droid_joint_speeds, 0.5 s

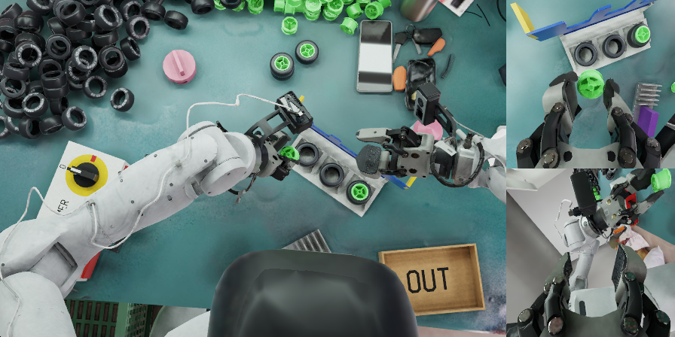R joints 29 -35 -63 -97 105 -17 51, 390 -131 287, 13 96 -23, -45 -15 -88, 55. L joints 45 -64 -29 -96 36 4 -57, 399 -16 127, 22 -52 -82, -77 -61 18, 31. Camera 167 31 1299, 17 1 -99, 7 -100 0

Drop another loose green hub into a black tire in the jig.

[0.00, 0.00, 0.00, 0.00, 0.00, 0.00, -0.01, 0.54, -0.07, -0.25, 0.14, 0.22, 0.25, 0.14, -0.22, 1.00]
